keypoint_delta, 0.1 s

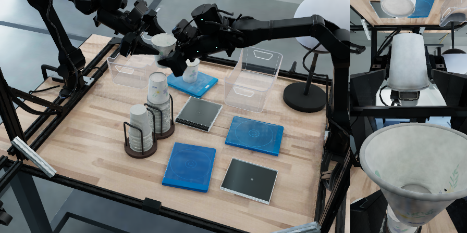R -30 637 986, -83 47 31, 36 0 93, 57. L -42 598 991, 88 35 -33, 35 0 94, 79. Camera 917, 0 66 75, 100 0 0

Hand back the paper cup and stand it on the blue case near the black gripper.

R503503495501500504498500495 L478481509502499504499498495
